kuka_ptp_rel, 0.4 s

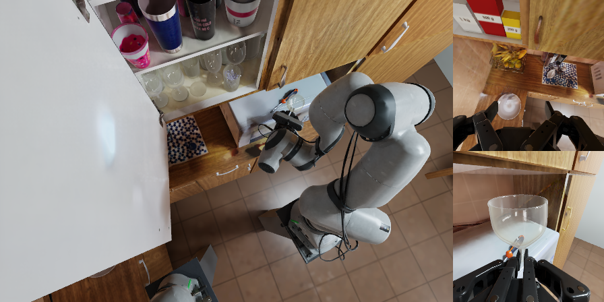R joints -51 34 42 -157 -134 95 165, 422 -488 411, 52 -76 -38, -82 -57 1, 10. L joints 13 -51 24 -154 4 130 29, 345 515 757, 49 -1 -87, 2 -100 2, 89. Camera 156 -5 1497, 22 -12 -97, -48 -88 0

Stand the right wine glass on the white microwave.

R: PTP_REL {A1 -9.72, A2 5.85, A3 -4.16, A4 7.83, A5 -10.84, A6 3.39, A7 -5.16}
R: GRIP(0.1)
